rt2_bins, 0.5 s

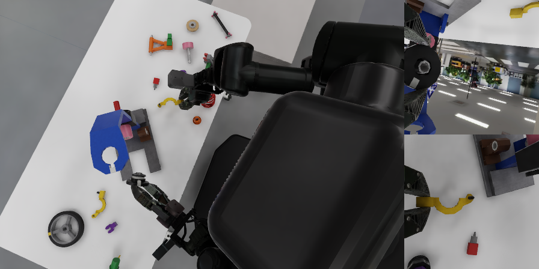R 343 -221 49, 46 20 -87, 39 -92 0, 15. L 344 103 172, 95 -30 -5, 10 17 98, 68. Camera 161 16 958, 7 -16 -98, -93 -38 0

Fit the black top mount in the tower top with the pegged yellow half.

0 128 128 128 128 128 128 255 141 118 146 59 110 133 181
